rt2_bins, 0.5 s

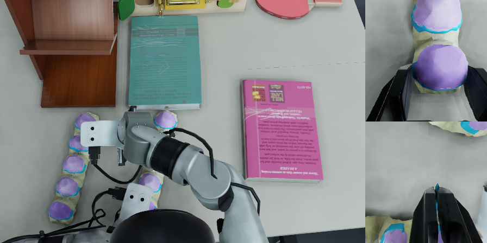R 352 79 40, 25 25 -93, 96 3 26, 3. L 215 34 12, 62 -18 -76, -28 -96 0, 45. Camera 17 -2 854, 42 -5 -91, -3 -100 5

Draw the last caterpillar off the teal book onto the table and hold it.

0 119 121 148 116 124 196 255 128 128 128 128 128 128 132
